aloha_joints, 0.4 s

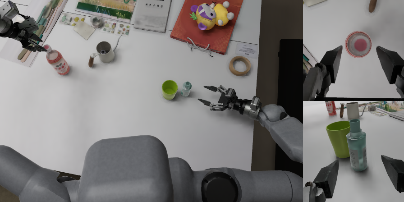R joints -140 4 67 95 68 32 -44, 395 -293 84, 49 82 -29, 86 -51 0, 65. L joints -58 -42 94 -58 -46 24 77, 601 373 238, 16 -30 -94, -91 -43 -1, 50. Camera 22 -45 1159, 31 -1 -95, -7 -100 -1
[-1.007, -0.734, 1.642, -1.019, -0.808, 0.419, 1.341, 0.57, -2.444, 0.073, 1.177, 1.663, 1.195, 0.556, -0.763, 0.74]

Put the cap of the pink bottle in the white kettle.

[-1.009, -0.751, 1.706, -1.030, -0.873, 0.403, 1.292, 0.00, -2.444, 0.073, 1.177, 1.663, 1.195, 0.556, -0.763, 0.75]
